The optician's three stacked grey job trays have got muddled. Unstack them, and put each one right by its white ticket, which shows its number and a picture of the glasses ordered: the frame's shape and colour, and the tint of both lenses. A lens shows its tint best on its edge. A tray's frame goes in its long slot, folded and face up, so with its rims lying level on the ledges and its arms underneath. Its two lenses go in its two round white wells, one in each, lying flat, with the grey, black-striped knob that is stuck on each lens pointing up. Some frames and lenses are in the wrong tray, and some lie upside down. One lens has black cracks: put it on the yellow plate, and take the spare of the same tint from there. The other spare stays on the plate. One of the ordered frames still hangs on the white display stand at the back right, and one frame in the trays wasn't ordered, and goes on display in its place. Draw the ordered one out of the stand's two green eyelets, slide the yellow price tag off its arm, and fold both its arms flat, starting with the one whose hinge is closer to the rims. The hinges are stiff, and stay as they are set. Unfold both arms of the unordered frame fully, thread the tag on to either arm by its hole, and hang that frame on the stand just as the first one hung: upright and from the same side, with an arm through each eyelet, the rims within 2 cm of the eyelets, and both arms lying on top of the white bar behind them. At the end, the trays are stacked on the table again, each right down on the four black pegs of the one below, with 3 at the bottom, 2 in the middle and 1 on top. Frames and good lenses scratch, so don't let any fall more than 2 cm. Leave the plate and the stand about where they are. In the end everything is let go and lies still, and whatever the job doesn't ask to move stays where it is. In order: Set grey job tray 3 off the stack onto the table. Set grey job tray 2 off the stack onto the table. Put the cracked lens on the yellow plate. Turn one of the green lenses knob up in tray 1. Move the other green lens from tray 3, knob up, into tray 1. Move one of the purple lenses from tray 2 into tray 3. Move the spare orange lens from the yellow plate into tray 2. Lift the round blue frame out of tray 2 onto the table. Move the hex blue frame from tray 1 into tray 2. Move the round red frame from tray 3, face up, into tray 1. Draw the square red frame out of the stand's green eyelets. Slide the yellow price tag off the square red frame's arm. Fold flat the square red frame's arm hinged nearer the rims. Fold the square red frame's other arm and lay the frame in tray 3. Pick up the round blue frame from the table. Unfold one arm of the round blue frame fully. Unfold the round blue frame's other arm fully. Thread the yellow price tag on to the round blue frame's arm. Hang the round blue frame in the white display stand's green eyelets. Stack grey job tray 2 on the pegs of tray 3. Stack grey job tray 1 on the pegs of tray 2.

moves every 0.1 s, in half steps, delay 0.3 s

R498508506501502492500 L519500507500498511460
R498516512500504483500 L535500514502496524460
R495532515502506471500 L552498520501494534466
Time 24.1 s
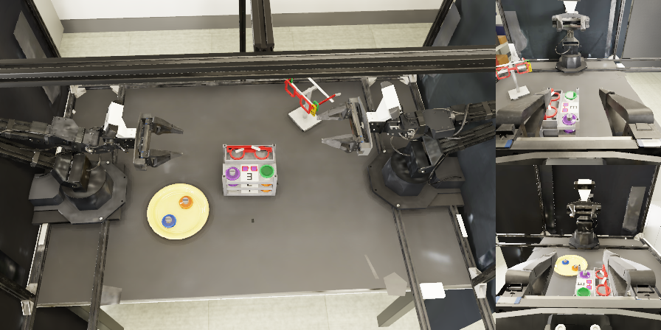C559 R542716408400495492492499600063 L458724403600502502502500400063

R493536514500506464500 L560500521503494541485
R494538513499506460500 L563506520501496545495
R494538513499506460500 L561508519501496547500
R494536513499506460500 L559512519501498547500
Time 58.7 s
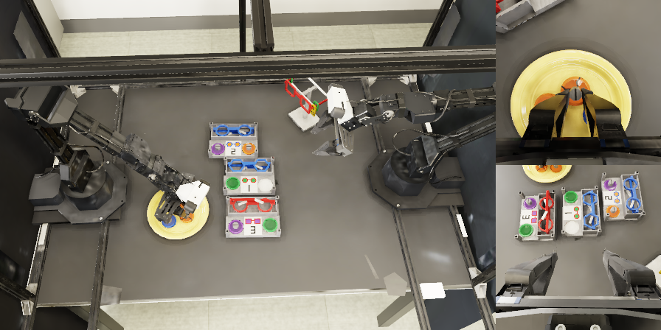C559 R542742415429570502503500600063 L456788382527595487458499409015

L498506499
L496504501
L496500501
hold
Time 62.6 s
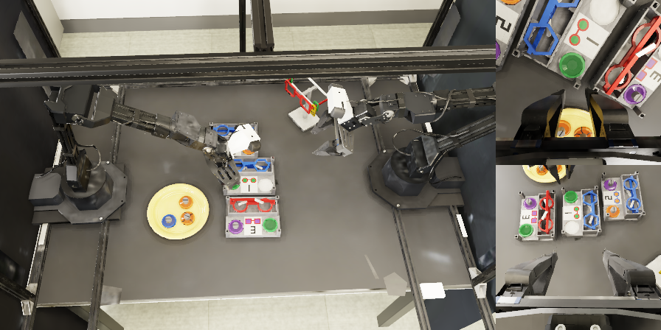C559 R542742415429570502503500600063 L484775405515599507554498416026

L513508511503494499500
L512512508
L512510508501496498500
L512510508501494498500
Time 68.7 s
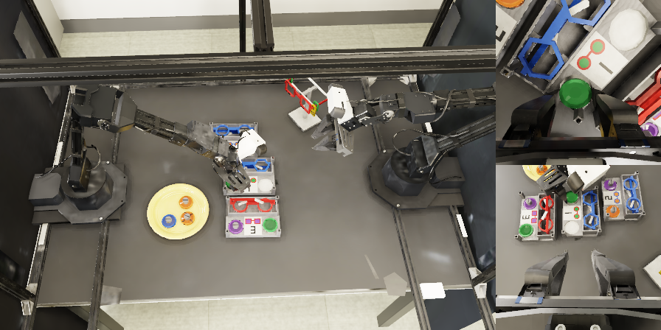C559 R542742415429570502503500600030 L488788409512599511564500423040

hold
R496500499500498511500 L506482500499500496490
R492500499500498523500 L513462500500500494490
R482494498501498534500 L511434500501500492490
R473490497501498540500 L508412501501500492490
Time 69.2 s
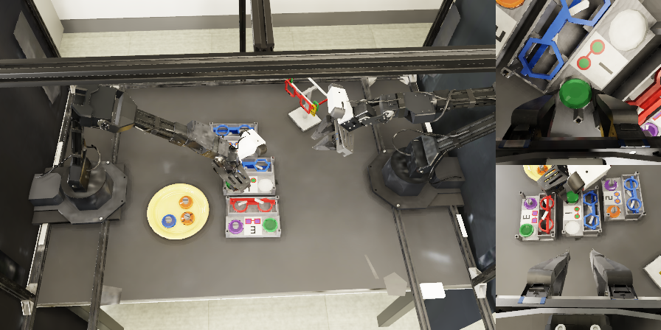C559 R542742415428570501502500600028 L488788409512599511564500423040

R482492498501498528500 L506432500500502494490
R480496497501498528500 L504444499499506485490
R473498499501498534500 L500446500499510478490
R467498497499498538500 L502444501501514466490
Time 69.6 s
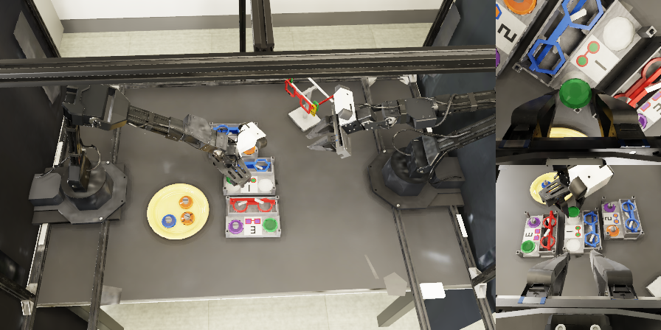C559 R538741415416555501501500600028 L489780410515598511564499423040

R465496496499498538500 L505452504501514462490
R467496497499498538500 L509454505502514458490
R468498495500496536500 L509456505504514457490
R469498498498496535500 L509456503507514456490
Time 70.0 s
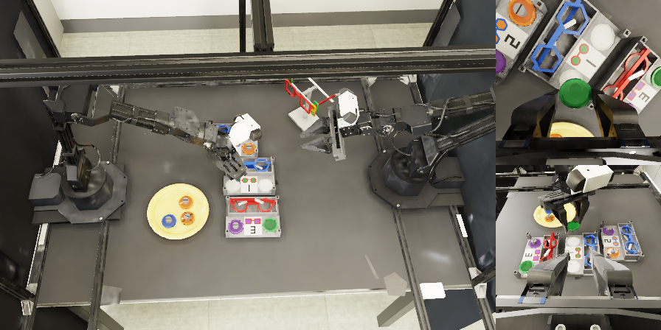C559 R533739415407536501500499600028 L490771409529595510558490419040

R469498498497498533500 L509458503506514458490
R467492497496498535500 L511458506509516456490
R463488496498498537500 L510458508509514456490
R465490496498496535500 L510460508511512457490
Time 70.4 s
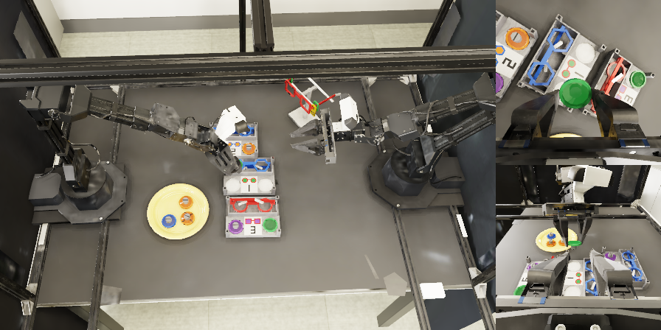C559 R526737414401513499499498600028 L492763410554584508547479414040

R467494497498496535500 L511460506511512457490
R464492494496496535500 L511460504513512458490
R461488491497494533500 L511460506513512458490
R460484488498496523500 L511468506516510459490
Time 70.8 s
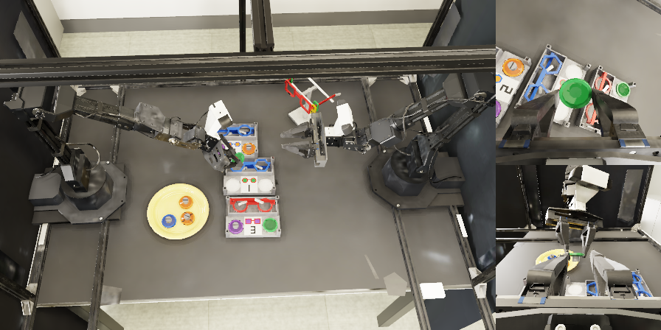C559 R520737414400493497497499600028 L494756411574567507533473410040

R459482490499496515500 L511478504518510462490
R470484494499498508500 L513474506516506461490
R482486492 L512476508516506461490
R491488490 L510476508516504461490
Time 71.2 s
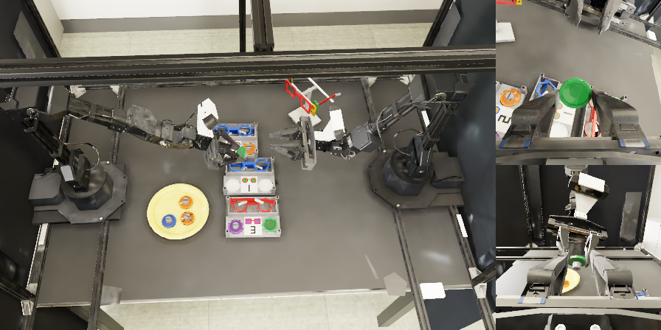C559 R513737414403478496496500600028 L496749411589545506519475405040

R497490490 L510476508518504460490
R501492492 L510474508520502460490
R501492492 L509476510520500460490
R501490492 L509478510516500467490
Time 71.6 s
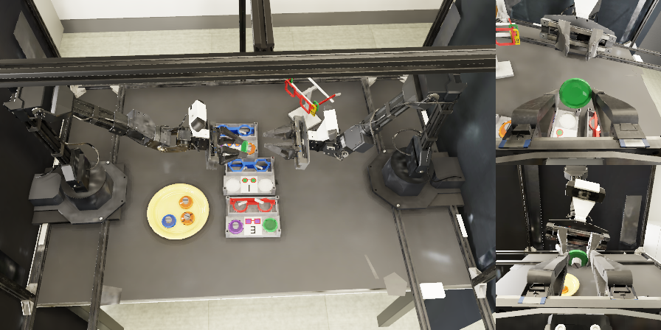C559 R510736414403476496496500600028 L498743412598520506510481402040

R501490492 L508484507511500474490
R502492494 L506488508509498480490
R501492496 L506490506508498484490
R501494498 L509490505507498486490
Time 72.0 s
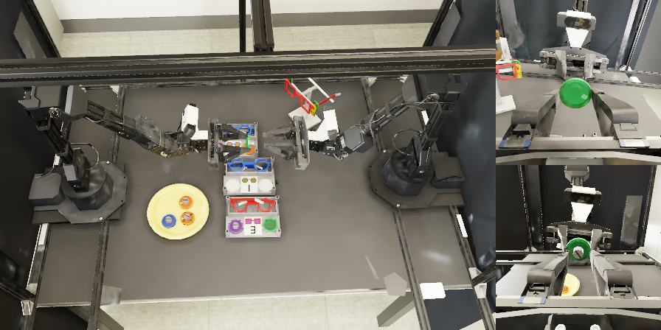C559 R509736413403476496496500600028 L500737412600497505505490401040

R501494498 L508488507510498482490
L508484507512496477490
L507490509509496480490
L506494508506496489490
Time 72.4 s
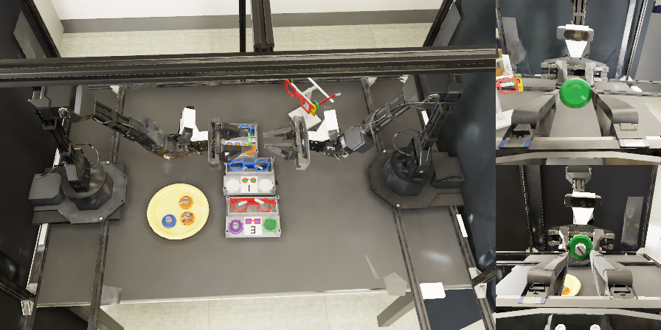C559 R510735413403475495495500600028 L501735413599486505504495400040

L502496505502498494490
L502502505
L502502505
L502502505
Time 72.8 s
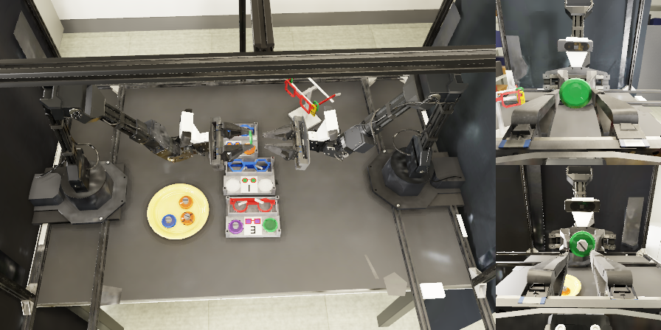C559 R510735413403475495495499600028 L502733413597477505505499400040

L502500505
hold
hold
hold
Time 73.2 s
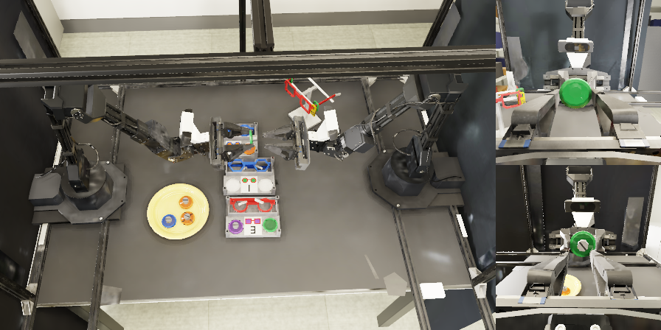C559 R510735413403475495495499600028 L502733413597476505505499400040

hold
R492500506
R485498507
R478498507
R477500505
R480502504
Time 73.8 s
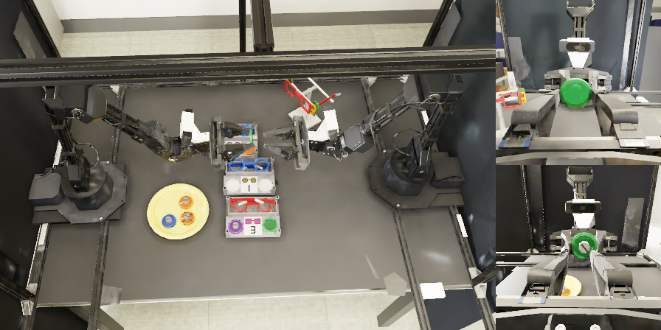C559 R509734412403474495495499600028 L502733414597476506505499400040

R484504503
R483502505
R482502504
R484500503
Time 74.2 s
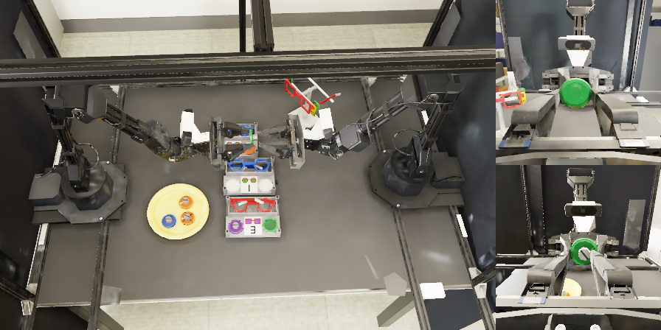C559 R506733412404474494495499600028 L502733414597476506505499400040

R489502502
R495506502
R497506501
R497506503
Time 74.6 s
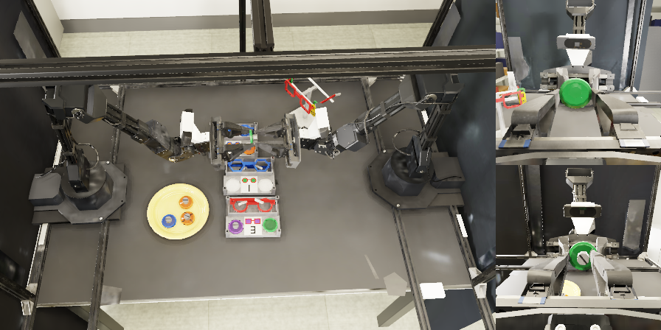C559 R503732413404474495495499600028 L502733414597476506505499400040

R497506501
R497504501
hold
hold
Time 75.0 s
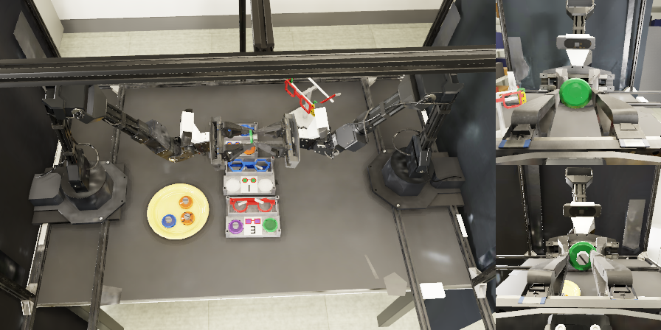C559 R503733413403475495495499600028 L502733414597476506505499400040

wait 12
R500500500500500500472
R501500498498500499472
R501500496498500499485
R501500496500500500485
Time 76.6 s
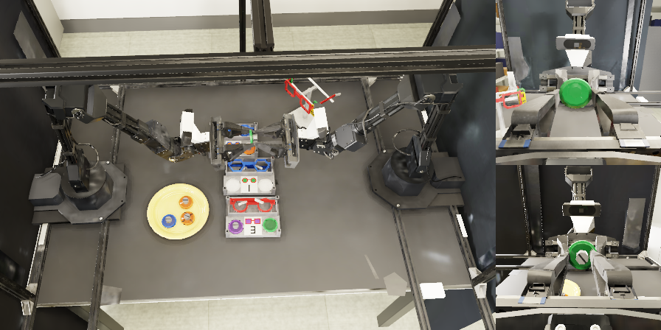C559 R503733413403475495495500600022 L502733413597476505505499400040

R501500498500500500485
hold
R501500496
hold
hold
R499500496
R501500496
R501500496
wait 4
R501498496
hold
R501500496
hold
hold
hold
L500500500502500501514
L499502502500500500512
L500500500500500500510
hold
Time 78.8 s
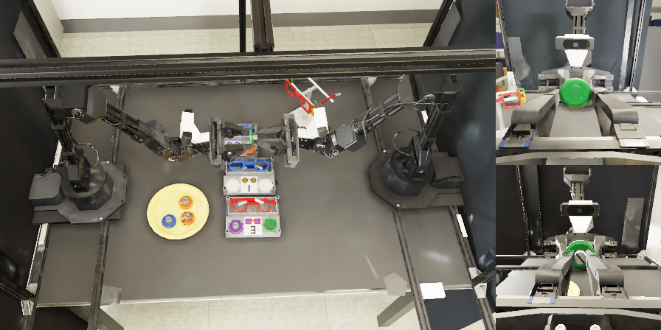C559 R503733413403475496496500600015 L502733413597476505505499400040

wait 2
R517500506500502500490 L482502496501500503500
R533506509499502497490 L463504496
R532516511495500485490 L456504491501500515500
R523520506491498476490 L461498484501500522500
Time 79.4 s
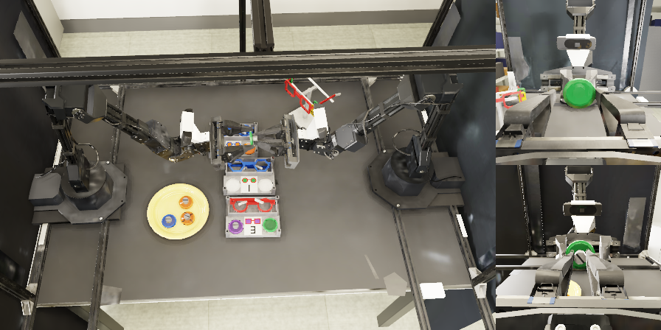C559 R503733413403475495495500600015 L502733414597476506506499400051

R509520499490496469490 L467500486500500532500
R499518491489494464490 L470500488500500536500
R496526494489498460490 L474494489500500536500
R494530498489500460490 L478490490499500534500
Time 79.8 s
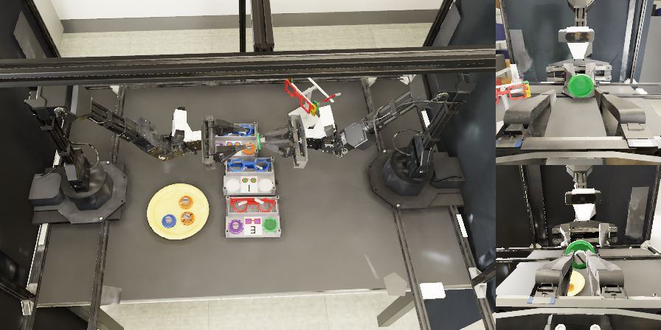C559 R508735412402484494493504600015 L496733413599485507507500400051

R495534496489500458490 L479490488499500534500
R495534496489502458490 L478492490498500535500
R495536496492504457490 L478494490498500537500
R493534495493504459490 L478498490499500538500
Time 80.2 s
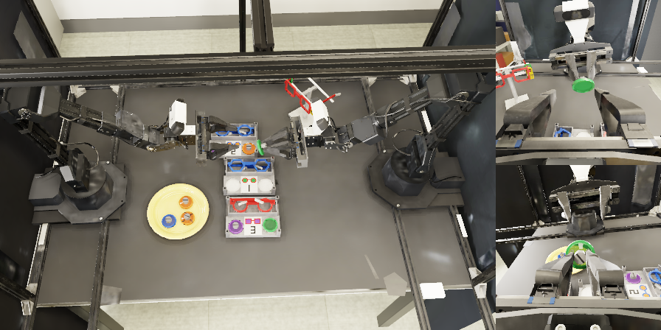C559 R508740411401508492494514599015 L492732413599507508508500400051

R493540495496506458490 L478496490498500537500
R494544498496508458490 L478498490497500539500
R494546498496508456490 L477500492496500541500
R494546498496510456490 L477500492496500541500
